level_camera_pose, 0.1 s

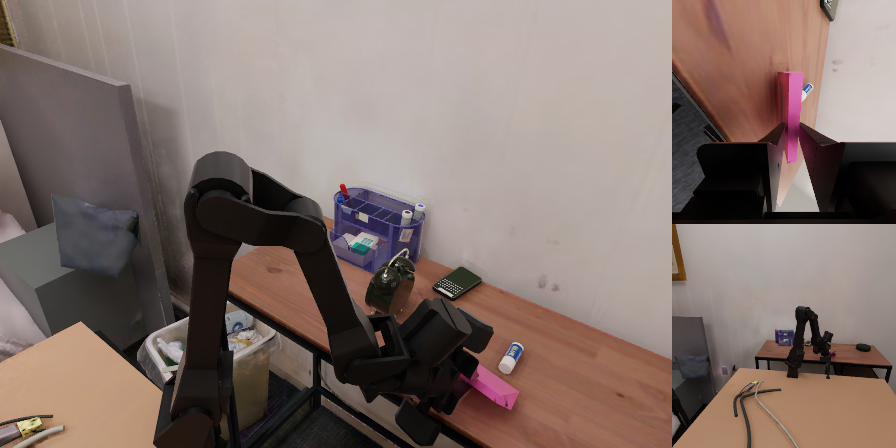R 209 548 485, 71 56 42, 43 -82 38, 14. Camera 604, 1 51 86, 100 -2 0
R552637371571556542543418538014

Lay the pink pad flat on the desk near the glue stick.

R550640370571557542543418538026
